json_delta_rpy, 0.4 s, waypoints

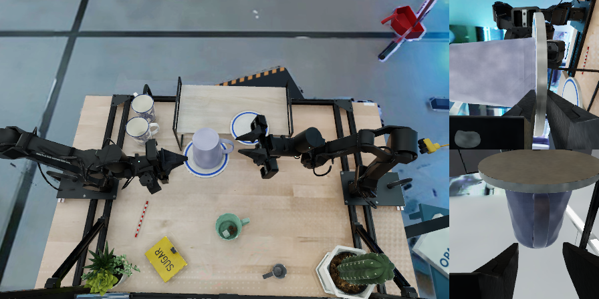R 44 -24 304, -13 93 35, -98 -17 7, 35. L 10 138 267, 18 -98 -1, -6 0 -100, 7. Camera -289 16 1026, 40 1 -92, 2 -100 0

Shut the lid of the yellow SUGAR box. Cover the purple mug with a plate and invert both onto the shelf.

{"right": {"position": {"x": 0.4, "y": -16.0, "z": 0.0}, "rotation": {"roll": -0.1, "pitch": -0.5, "yaw": 0.0}, "grip": 0.45}, "left": {"position": {"x": 0.1, "y": 0.0, "z": 0.3}, "rotation": {"roll": -0.2, "pitch": -0.2, "yaw": 0.0}, "grip": 0.00}}
